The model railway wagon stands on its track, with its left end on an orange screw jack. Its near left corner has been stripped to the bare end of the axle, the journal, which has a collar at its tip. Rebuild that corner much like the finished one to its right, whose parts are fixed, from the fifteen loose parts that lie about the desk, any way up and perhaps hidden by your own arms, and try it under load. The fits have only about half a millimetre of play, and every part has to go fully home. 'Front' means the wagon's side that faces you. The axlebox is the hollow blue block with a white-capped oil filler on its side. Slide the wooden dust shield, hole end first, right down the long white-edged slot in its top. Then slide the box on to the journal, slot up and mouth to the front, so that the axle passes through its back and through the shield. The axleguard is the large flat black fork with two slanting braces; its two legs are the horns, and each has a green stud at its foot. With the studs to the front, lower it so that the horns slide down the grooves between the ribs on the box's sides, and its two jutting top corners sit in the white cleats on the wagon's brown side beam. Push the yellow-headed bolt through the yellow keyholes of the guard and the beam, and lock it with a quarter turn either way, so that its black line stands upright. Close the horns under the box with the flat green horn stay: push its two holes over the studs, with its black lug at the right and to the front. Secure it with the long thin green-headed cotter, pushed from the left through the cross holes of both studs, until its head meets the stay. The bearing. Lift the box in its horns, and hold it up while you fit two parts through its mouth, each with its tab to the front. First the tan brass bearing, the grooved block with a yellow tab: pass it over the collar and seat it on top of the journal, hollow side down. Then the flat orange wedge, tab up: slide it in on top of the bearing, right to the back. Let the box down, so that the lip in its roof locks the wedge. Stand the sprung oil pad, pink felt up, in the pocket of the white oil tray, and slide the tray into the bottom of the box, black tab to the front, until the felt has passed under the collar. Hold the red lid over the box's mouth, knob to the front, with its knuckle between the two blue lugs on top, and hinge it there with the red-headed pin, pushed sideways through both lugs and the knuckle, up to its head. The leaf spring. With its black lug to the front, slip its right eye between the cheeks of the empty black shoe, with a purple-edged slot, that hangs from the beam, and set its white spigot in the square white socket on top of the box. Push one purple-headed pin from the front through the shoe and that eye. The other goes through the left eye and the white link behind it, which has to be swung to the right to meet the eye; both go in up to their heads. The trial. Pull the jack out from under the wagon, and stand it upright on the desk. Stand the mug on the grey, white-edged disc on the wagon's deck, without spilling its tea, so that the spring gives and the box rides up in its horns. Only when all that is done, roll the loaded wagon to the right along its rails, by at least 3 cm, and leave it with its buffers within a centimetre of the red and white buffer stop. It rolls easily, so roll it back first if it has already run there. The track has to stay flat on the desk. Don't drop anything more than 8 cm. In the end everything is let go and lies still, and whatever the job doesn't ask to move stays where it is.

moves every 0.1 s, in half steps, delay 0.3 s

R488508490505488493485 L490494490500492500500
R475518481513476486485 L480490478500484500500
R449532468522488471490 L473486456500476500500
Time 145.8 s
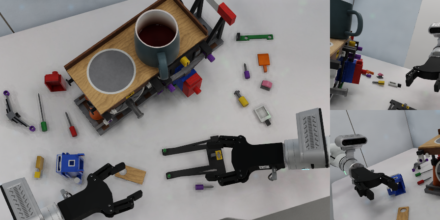C573 R517711287406534499508526596063e575659245 L481711278585521548552477418062e436657210

R434544459528504460500 L465480447500468498500
R433534455522526471500 L465480449500468498500
R454524473520544479500e542490327 L468482455498470498500e542498406
R481516484512542488500e526480373 L467486469500474498500
R505516495508532491500 L470490476500480500500
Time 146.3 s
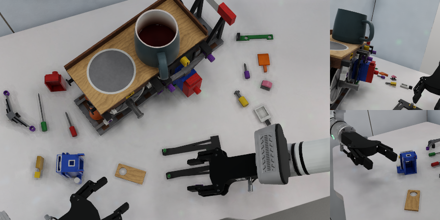C573 R507718280417555499505510599048e571661232 L473707270575522563567478429062e447662193

R508512499503518492500 L488494490500490500500
R504502501500506498500e504496489 L496498497
R503500505e510500502
hold
hold
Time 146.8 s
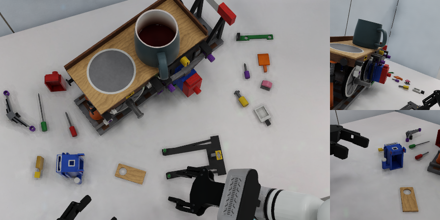C573 R501721276425562523529499596048e575658206 L468704264564521574577477440062e454661180

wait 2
R477504506
R453506514
R431508522e504512543
R426512527502500500500e506512558
R447520521
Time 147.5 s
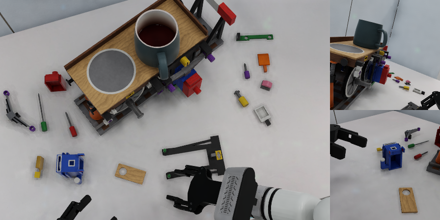C573 R500722277425562524530500595048e575659207 L468704264564521574577477440062e454661180

R469522515
R480522509e508502532
R482516507e516502534
R491518506
R489516506
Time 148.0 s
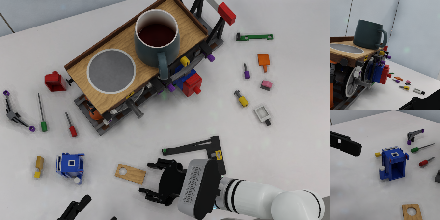C573 R485727281425562524530500595048e575661218 L468704264564521574577477440062e454661180

R491508502e507500520
R496500501e512500514
R504502503
hold
hold
